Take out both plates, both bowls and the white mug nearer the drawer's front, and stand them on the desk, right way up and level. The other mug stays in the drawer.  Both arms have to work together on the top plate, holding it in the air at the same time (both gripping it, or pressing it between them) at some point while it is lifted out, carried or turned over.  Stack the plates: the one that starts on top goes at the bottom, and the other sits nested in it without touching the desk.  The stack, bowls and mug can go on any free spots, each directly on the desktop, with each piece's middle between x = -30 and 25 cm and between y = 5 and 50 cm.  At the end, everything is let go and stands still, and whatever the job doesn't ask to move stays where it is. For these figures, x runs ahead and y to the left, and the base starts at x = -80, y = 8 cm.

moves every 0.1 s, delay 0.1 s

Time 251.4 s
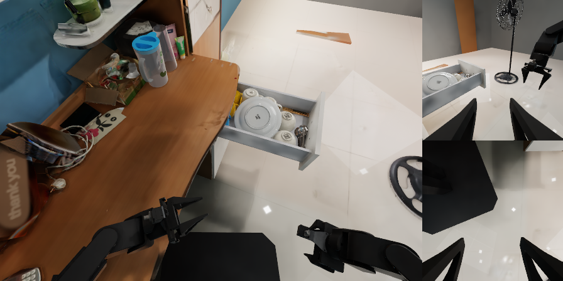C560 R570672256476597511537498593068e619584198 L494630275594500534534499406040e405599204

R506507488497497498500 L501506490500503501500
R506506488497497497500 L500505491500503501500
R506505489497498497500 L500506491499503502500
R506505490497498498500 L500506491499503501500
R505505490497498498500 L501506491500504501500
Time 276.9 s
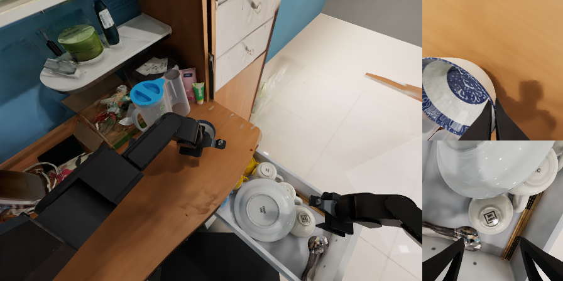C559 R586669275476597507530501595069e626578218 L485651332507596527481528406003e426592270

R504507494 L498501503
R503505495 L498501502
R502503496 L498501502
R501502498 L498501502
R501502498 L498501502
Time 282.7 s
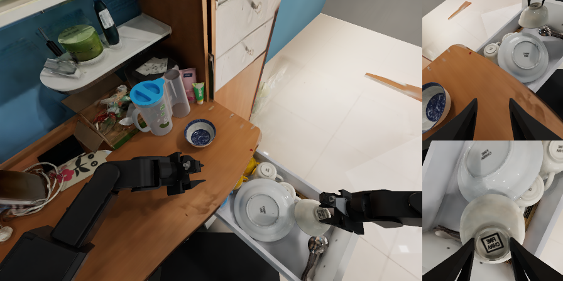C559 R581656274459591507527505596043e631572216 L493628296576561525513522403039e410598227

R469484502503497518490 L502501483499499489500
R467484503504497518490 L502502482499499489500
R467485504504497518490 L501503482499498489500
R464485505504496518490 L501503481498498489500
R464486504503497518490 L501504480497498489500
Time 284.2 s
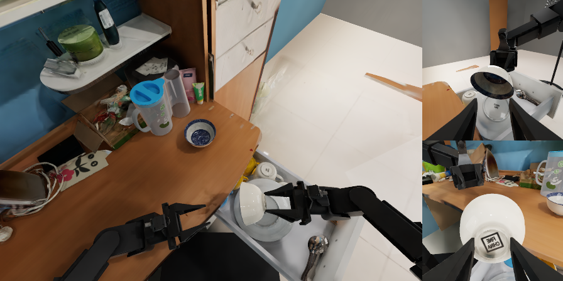C559 R531632279400507505505504600043e616588226 L496626268596500529529501404039e408593200

R466489502502497517490 L504504500
R466489503502497516490 L504503501
R479494503502499510490 L504503501
R480498502500499505490 L504503501
R480498501500499504490 L504501501
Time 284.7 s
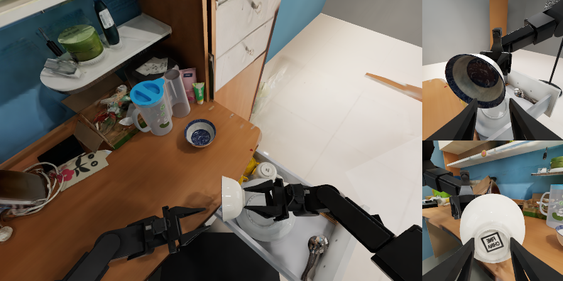C559 R519628280401485502501501600043e608595231 L496626267596500529529500404039e408593199

R476496502501499505490 L504500502
R484496501501500504490 L502500501
R489499501
R489500501
R486499500
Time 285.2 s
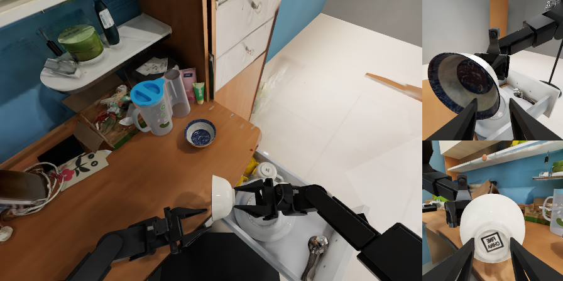C559 R512627280402481501501501600043e603597232 L497627267596500529529499404039e409594199

R487498500
R490498500
R490499500
R489499500
R489498500
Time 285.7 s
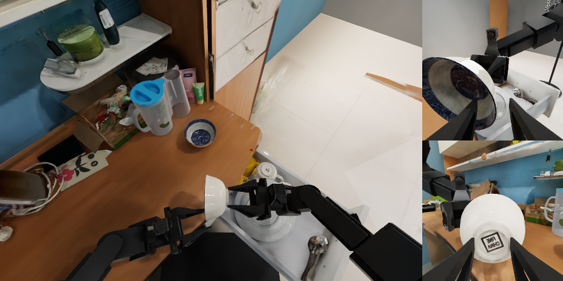C559 R508627280402481501501500600043e601599232 L497627267596500529529499404039e409594199

R493498500
R496499500
R497499501
R497498501
R497498500
R497498500
R497498501
R498499501
R499499501
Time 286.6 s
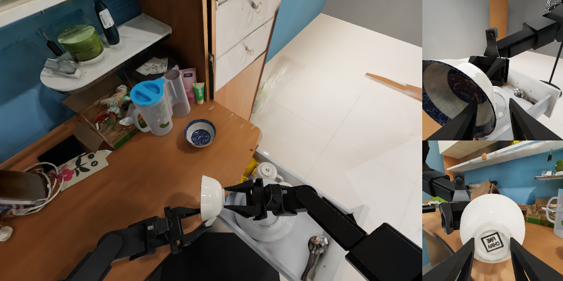C559 R506627280402481501501500600043e599600233 L497627267596500529529500404039e409594199

hold
hold
L501500500500500500461
L501500501500500500461
L501500501500500499476
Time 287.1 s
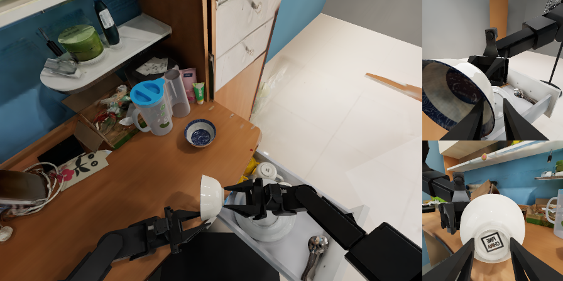C559 R506627280402480501501501600043e599600233 L497627268595500530530500405006e409594200

L501500499500500499494
L501500499500500500494
L501500498499500500494
hold
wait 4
R503500500500499500530
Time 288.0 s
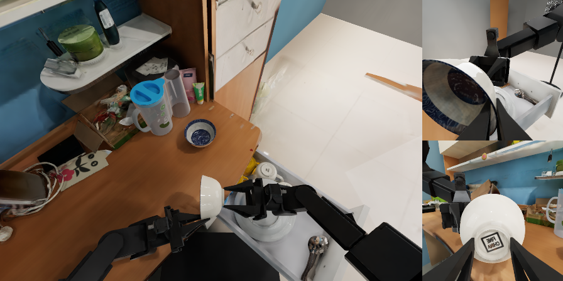C559 R506627280402481501501500600043e599600233 L497627268596500530530500404006e409594200

R507501500500499500530
R515503500501499499526 L499499501500500501494
R523508499502499497507 L497499502
R529513498505499494500 L493498506501501505495
R533515499508498492500 L490499509501501508495
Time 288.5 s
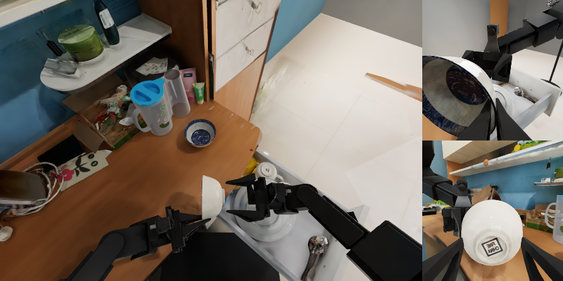C559 R509626280403477499500497600071e601598234 L498629268596503529529499404005e409594200

R530513498512497490500 L485494516504501510495
R527511499514496490500 L480493520505501513495
R525506497515495491500 L477492524506502515495
R523504498517495490500 L479491523505502515495
R523504497517495491500 L479490524505502514495
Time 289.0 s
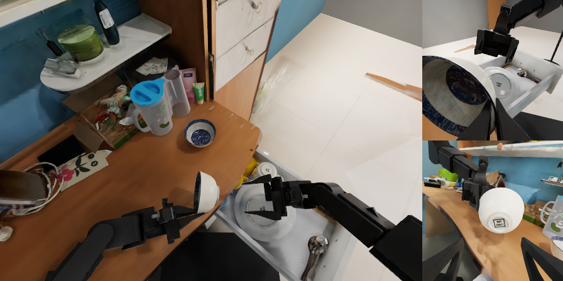C559 R521631281401492491494473596071e610592236 L492631273593524527527505404005e406593203

R523504497516495491500 L479491523506502514495
R523504497516495490500 L479492523505502515495
R524503497516495491500 L479492522505502515495
R524503497516495491500 L479491523506502515495
R523505497516495490500 L479492523505502515495
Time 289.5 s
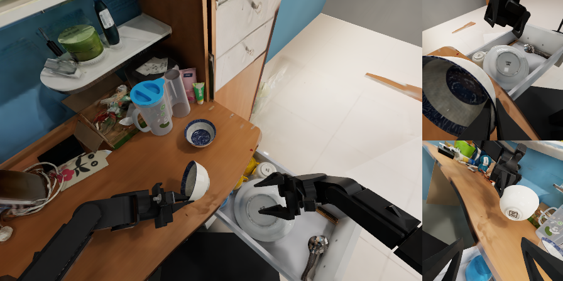C559 R531634280402512484480445581071e618586237 L484632281583550525520515403005e402591210

R523504497516495491500 L480492523505502514495
R523504497516495491500 L480492524505502514495
R524505496516496490500 L479494522504502515495
R524505495516496491500 L480496521504502515495
R524505493515495491500 L482499519504503515495
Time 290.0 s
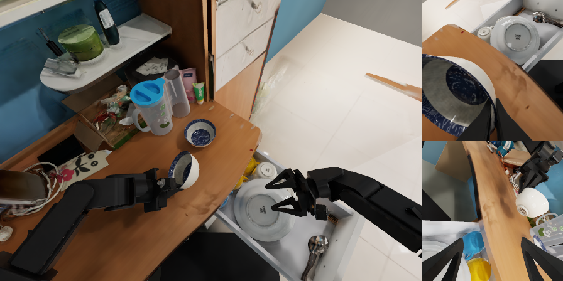C559 R539636282406529484467427560071e623580236 L476633289569568525514521403005e400591218

R524508491514496490500 L483501518504503515495
R523507491514496491500 L481503519504502516495
R523507491514496491500 L478506519504501516495
R524507492514496490500 L478506519503502516495
R524506492514496490500 L478508518502502516495
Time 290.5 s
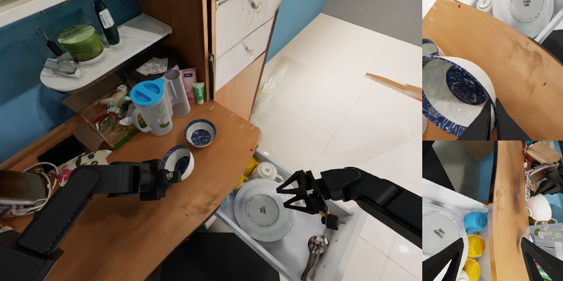C559 R549640282413549490451419531071e629574233 L470638295549584525502527404005e400591227

R524505492515496491500 L479507520503501516495
R524505492515496491500 L479507519502500516495
R525508492514496491500 L481507518502501515495
R525508493514496491500 L482507520503501515495
R528515494514497491500 L486506519502501514495
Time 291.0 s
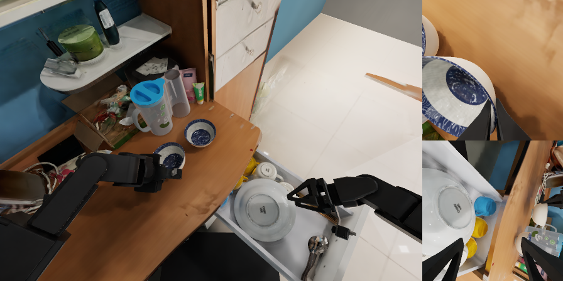C559 R557642281420560500440420505071e633569230 L461643302526593526493529405005e400590234

R531521495514497490500 L488506518502501513495
R535531496512498489500 L489506517502501510495
R536534495512499490500 L490507513502500508495
R528526494506501493500 L492504510502500506495
R520530493502501494500 L497503507
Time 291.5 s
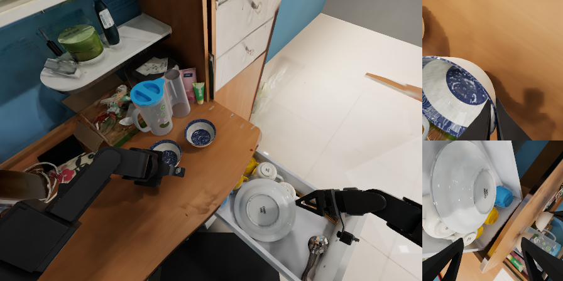C559 R568652282428569513430431479071e633568228 L456648307508596528485529405005e402591240

R513532497506499495500 L497503508501500502495
R510531498504501497500 L496503508
R507525499501501497500 L498502508
R505521502500500497500 L497500508
R501517503 L497499508
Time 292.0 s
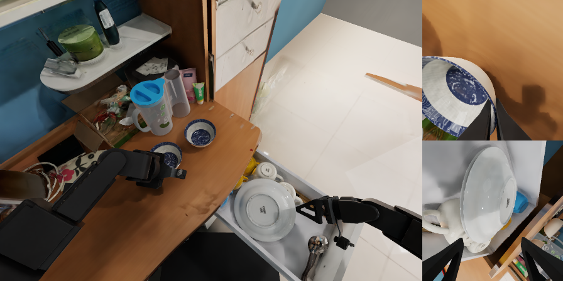C559 R571664281432571517427436474071e630573228 L456651307506596527484527405005e403591241

R501516500500501498500 L497498508
R504514499 L497498508
R504511499 L497498508
R503510500 L497498507
R503510500501500499500 L497498507
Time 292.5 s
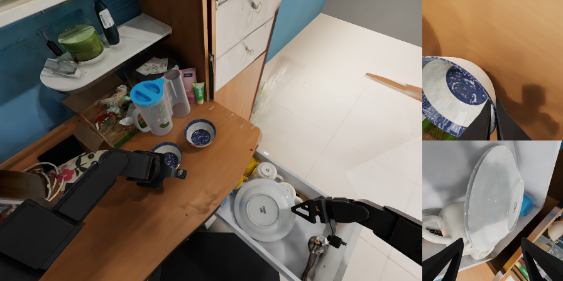C559 R570670281432571517427437474071e627577230 L456652307506596527485528405005e403591241

R502510499 L496499507
R504509499 L497499506
R504506499 L497499504
R504503500 L498499503
R504502499 L498499503
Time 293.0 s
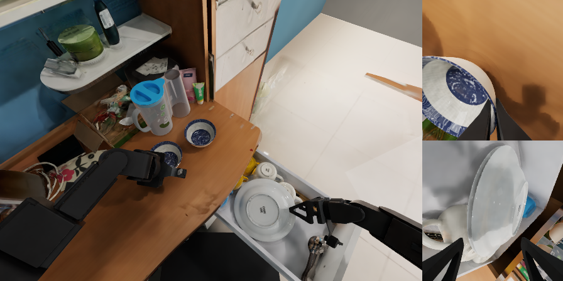C559 R570673282432571518427437473071e625579230 L456652308506596528485528405005e403591242

R504502499 L498499503
R504502499 L498499502
R504502499 L499499501
R503501500
R503501500
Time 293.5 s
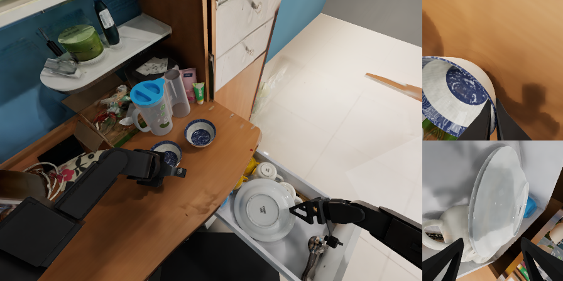C559 R570673281432571518427437473071e624580231 L455652308506596528485529405005e403591242

R502500500
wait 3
R495507498499501505500 L499498500500500500525
R488515497498502510500 L499497500500500500525
R486522499496503509500 L499491498500500500519
R485519500497502506500 L499487495
R491513503499502504500 L501486496
R496506502 L501489493
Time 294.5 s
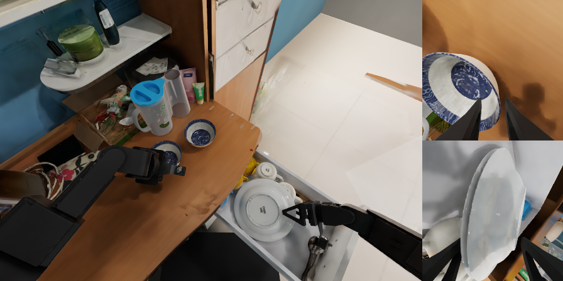C559 R564679281424563517435428474071e618586235 L455649309505596529485529406029e403591242

R499503501 L500492491
L499493492
L498495490
L497495489
L497495488
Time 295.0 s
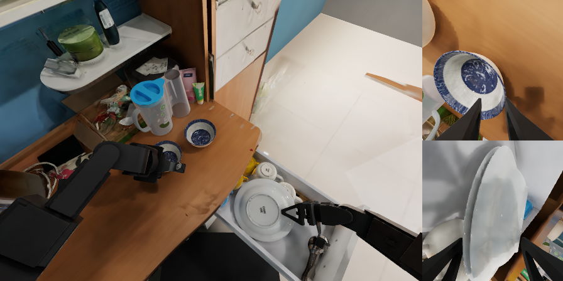C559 R564680281424562517436428475071e616587236 L456643309506595530485530406029e403591242

L496497488
R498500500 L496501488
R498500500 L496503488
L495504488
L496505488
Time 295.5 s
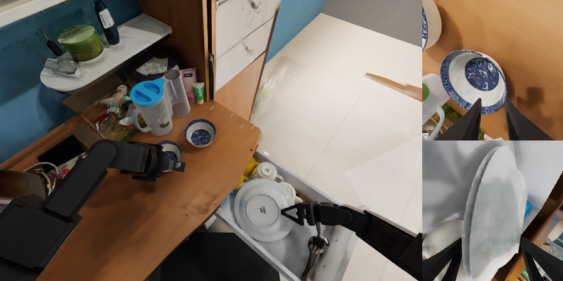C559 R564680281424562517436428475071e616587236 L456641309506595530485531406029e402591241

L495505488
L495505488
L497503492
L499500497
hold
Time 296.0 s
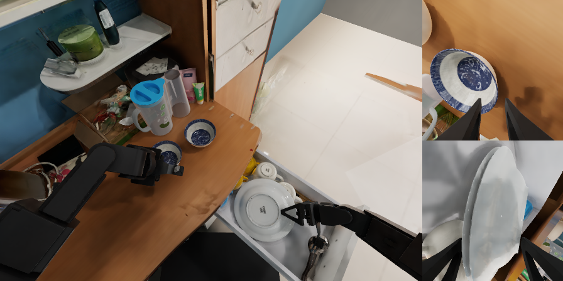C559 R564680281424562517436428475071e616587236 L455642306506596529485529406029e402591239

hold
hold
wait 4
R500500500500500500460 L502495495503501495521
R500500500500500500460 L504490491506503491521
R500499500500500500460 L499488486507504492512
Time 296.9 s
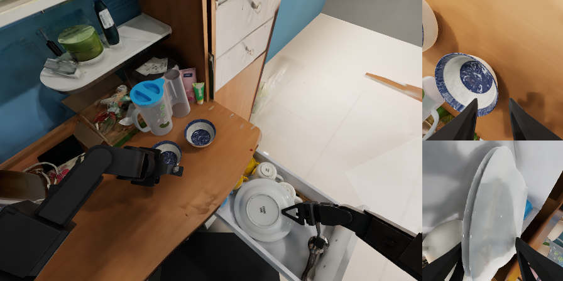C559 R563680281422561518437426475045e616588236 L456641304514594532486534407047e399589236

R501501500499500498460 L502487487507504491500
R501500500499500499460 L503486488508503491500
R501500499500500500460 L503487488507503490500
R501496498500498502490 L502488487507504490500
R500492497499497504490 L501488489507503491500
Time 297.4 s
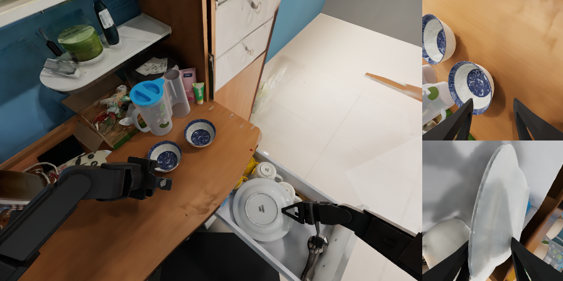C559 R563679281422560517437426475044e616588236 L458635299532585541488547412049e391582227

R498488497499497507460 L502489486506504491500
R498485495499496509461 L503489487507504491500
R498485494499496508470 L501490486506503491500
R498486495499497507476 L502491487506503491500
R497484495499497507480 L502493487507503491500
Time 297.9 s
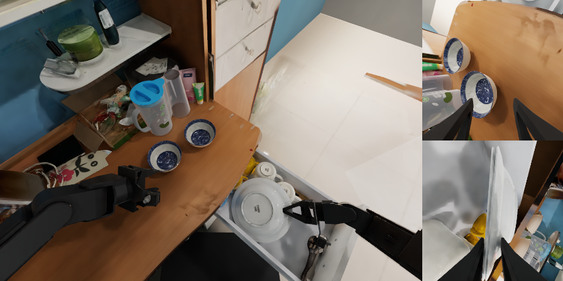C559 R559672280413548512451417473018e616587237 L460629293551572548493559419049e384575217

R497484495499497506484 L502493487507503490500
R494482496500497507486 L501495486505503490500
R491479495501497509488 L500496488506503491500
R493479496501497507491 L499498488506503492500
R496478497501497506493 L498502486504502492500
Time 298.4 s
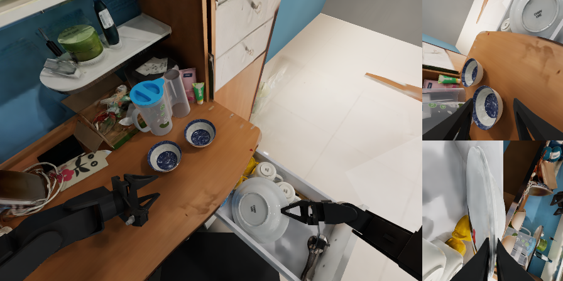C559 R555665278407537508463411474007e616587237 L463622286568551553502570429049e382569209

R500468499502497506493 L497502487504502492500
R503461501503498505493 L497502488505502492500
R501451502504498505493 L497503490505501493500
R496445503505497505493 L497504490503501493500
R493446504506497507493 L498504493503501494500
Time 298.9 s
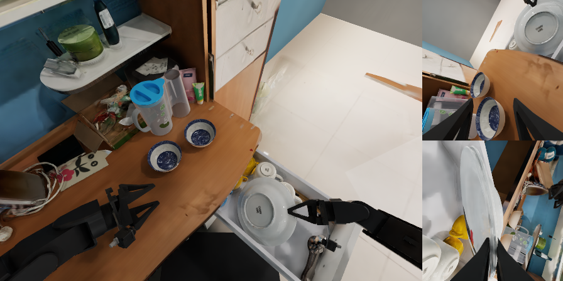C559 R559655277408538505462410477007e624579235 L463619279579531552512577437049e382567202

R491445504505498508493 L500504494503500495500
R492445504504499506493 L501503493503500494500
R494441503504498506493 L503502491503500493500
R489442503501498509493 L502503490504501492500
R481443502498497512493 L503501489505501490500
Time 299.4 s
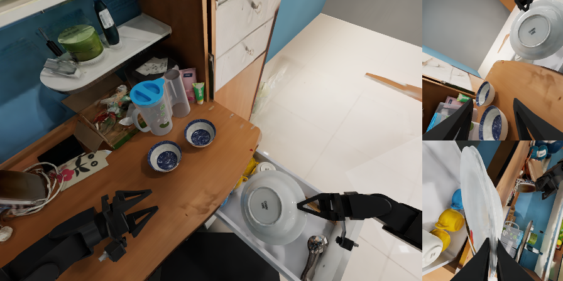C559 R559639277407535505464409479007e632569233 L464616276584518551518580442049e383567199

R472451498494497515493 L502503488504501490500
R468458496491497517493 L503503487504501490500
R468462498490497517493 L503502488504501490500
R468463500491498517493 L504501487504501489500
R464462501491498518493 L505502487504501489500
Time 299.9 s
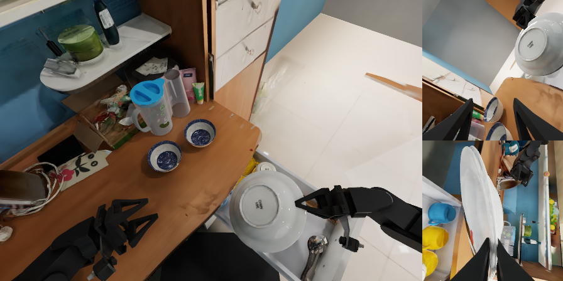C559 R552628276402519501481402503007e634567234 L465612270588495546530582451049e386570195

R462461499491498519493 L505503486504501489500
R463460498491498519493 L505502487504502489500
R465461498490498519493 L505502487503502489500
R466460498491498519493 L506501488504501489500
R465460497491498519493 L506500488505501488500
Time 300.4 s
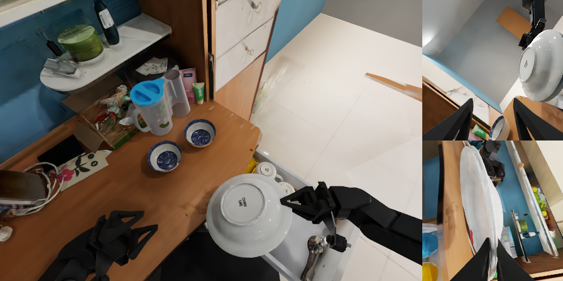C559 R538620275400495502505406533007e630572235 L466608262588470538545579459049e391575192

R475465498497498514493 L506503494502500493500
R477466498498498513493 L504507501
R479467499495499513493 L503504502
R477465498496499515493 L503504502
R481467497500498513493 L503504502
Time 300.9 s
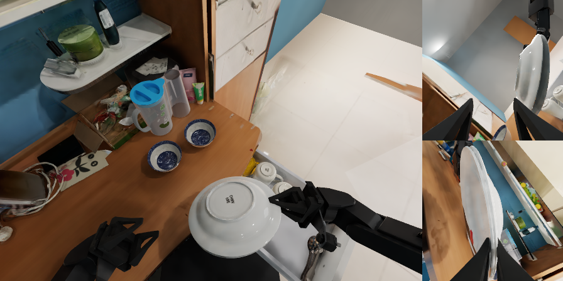C559 R531616275401484505516413546007e627576235 L466608260586465537549577460049e393577191

R484470496500498511493 L503504502
R486472497499498510493 L503502501
R485471497499499511493 L502500502
R484469497500499511493 L501500502
R484470496500499511493 L501500502
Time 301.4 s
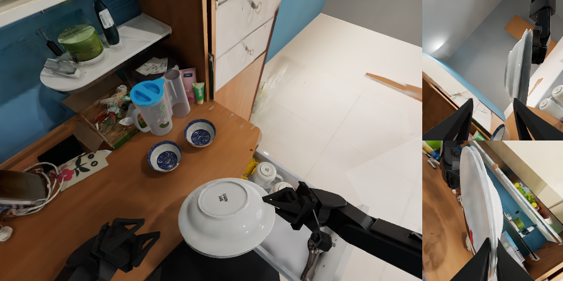C559 R527613275403477506522418553007e625578236 L467609260586465538550577459049e394577191

R485471496499499511493 L501499502
R486471496499499511493
R489473495501499509493
R491475495503499508493
R493476496503499507493
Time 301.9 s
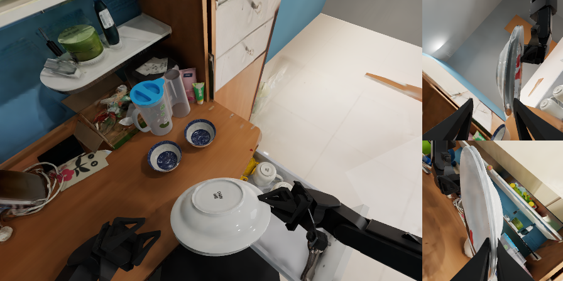C559 R524611275404473508526422557007e624580236 L467609260585464538550577460049e394578191

R493476496503499507493
R493476495503499507493
R493476495503499508493
R495481498503499506493
R497490500502500503493
R500495501
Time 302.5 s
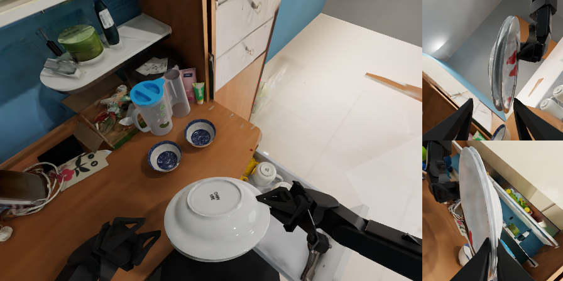C559 R523606273406468506530422555007e624580236 L467609260585464538550577460049e394578191

R500497501
R500498500
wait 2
L509497507498500499500
L517496513496500498500
L515492510499501497500
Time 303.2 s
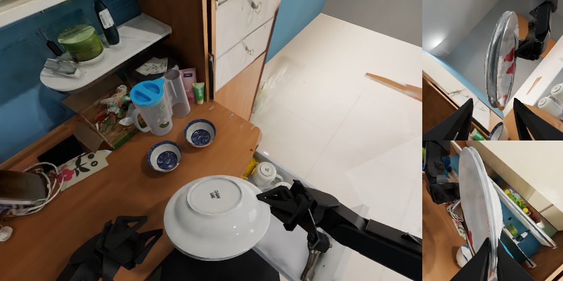C559 R523605274406467506531422555007e624580236 L469610262585466540550575457049e395579192

L513490507
L513493506
L514491506500500498500
L509492504
L507493502
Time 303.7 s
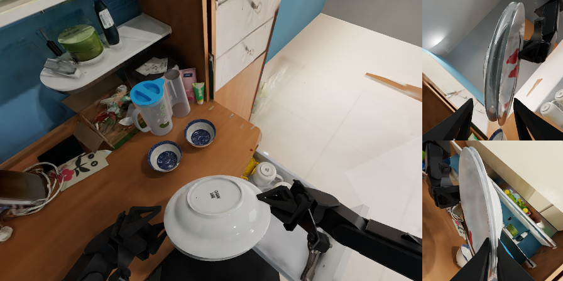C559 R523605274406467506531422555007e624580236 L475608266585465540551574456049e397582194

L507494503
L508493503
L507493503
L507494502
L507494502
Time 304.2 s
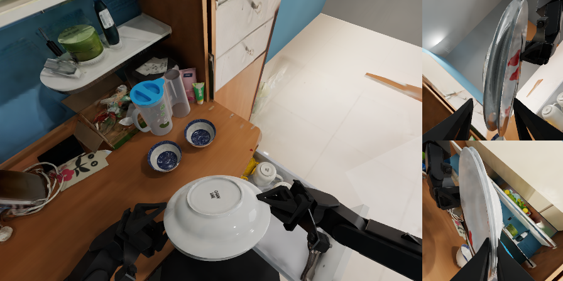C559 R523605274406467506531422555007e624580236 L479607268585465540551574456049e398584195

L505494501
L503495501
L501496500
L501497500
L501497499
L501497500
L500497500
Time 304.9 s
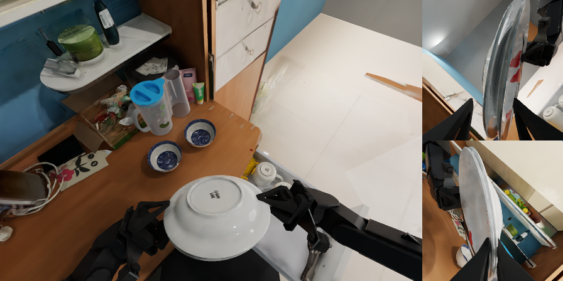C559 R523605274406467506531422555007e624580236 L480606268585464540552574456049e399584195

L500498500
hold
hold
hold
L500500500500500500460
L500500500499500500460
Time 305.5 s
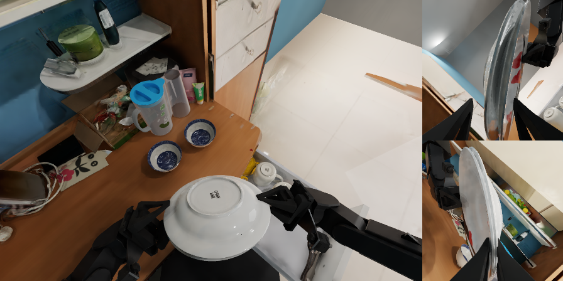C559 R523605274406467506531422555007e624580236 L480605268584464539552574456042e399584195

R499500500499500500493 L499500500499500500465
R499500500498500499492 L498499500499500500485
R495501501492500498491 L495502500493500499488
R493502501487500497491 L492502500488500498489
R490501499484499497491 L490502498486500497489
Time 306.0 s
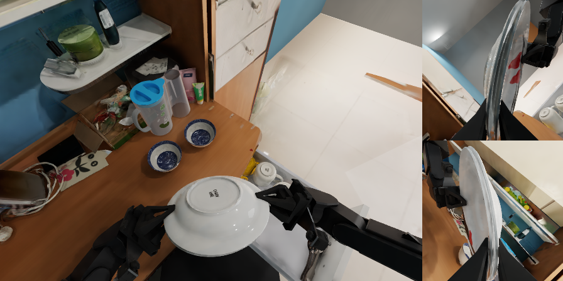C559 R521605275405469510530427561010e624580236 L479607269584466543553568449012e397583195

R489501499482499496491 L489501497483500497490
R488501498482498495491 L488501496482500497490
R488500498482498496490 L488500496483501496490
R488500499481498496491 L488500496482501496490
R488501499481498496491 L488500496482501497490
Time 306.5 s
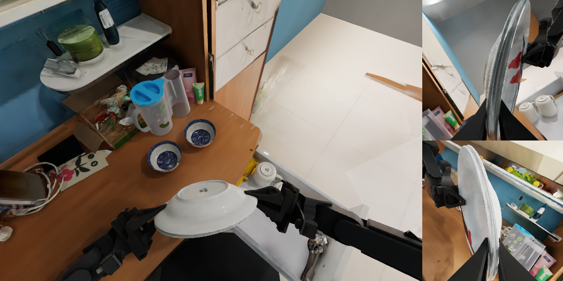C559 R516607277404480519527448581010e624580237 L474609270582475552557545432012e392578196

R488500499482498496491 L488499496483500497490
R487501500482498496491 L488500496483500497490
R485503500482498496490 L486502496483501496490
R483504501482498497491 L483503497483501497490
R481507501482498497491 L481506498483501497490
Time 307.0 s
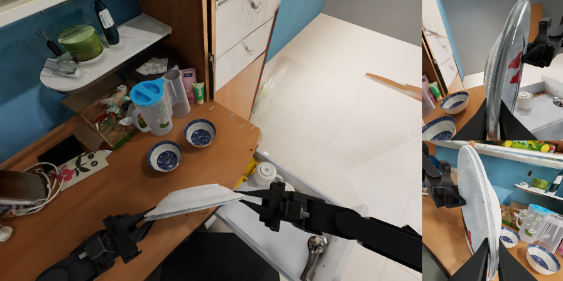C559 R510609278403496523524477594010e623580239 L468612270580489559560514421012e386570197

R480510500482499497490 L480508497482500497490
R479511501481499496490 L479510497482500497490
R479513501481498496491 L479511496482500497490
R479514502482498497490 L479512497482500497490
R479515502481499497490 L479512497481501498490
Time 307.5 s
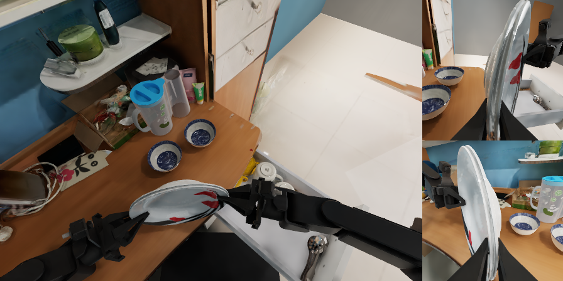C559 R501613279403510523523509597010e617585243 L459617270580503560560482422012e379563201

R479515502481499496490 L479513497481501498490
R479515501482498496490 L479512498482501498490
R479517503482499496490 L479514499482501498490
R479518504482499496490 L479514500483501498490
R480520503482499496490 L480516500483501498490
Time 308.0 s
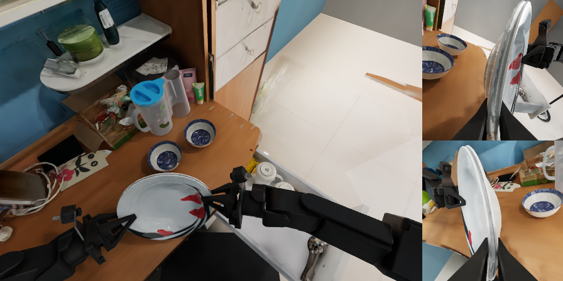C559 R490621279404525515525544586010e607591246 L449624269581519556557449436012e375557208

R481522504482499496490 L480518500482501497490
R481523504481499496490 L480519500482501497490
R481524505482499496490 L480519500482500498490
R481525505482499496490 L481518500482500498490
R481525504481499495490 L480519499482501498490
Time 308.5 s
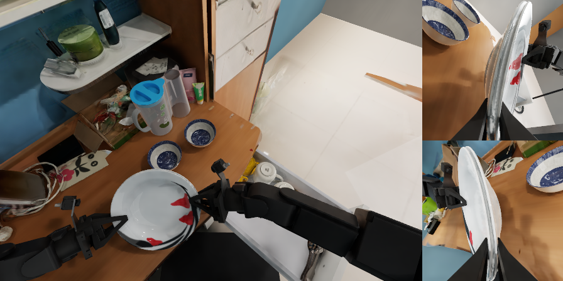C559 R483629279406534505529567568010e598596249 L442632269582530548552427456012e374556214

R481525504482499495490 L481518500483501497490
R482525503482499495490 L482518500483501497490
R486527503482499495490 L485519500482501497490
R490528503482499496490 L488519500482501498490
R493529504482499495491 L491520500483500498490
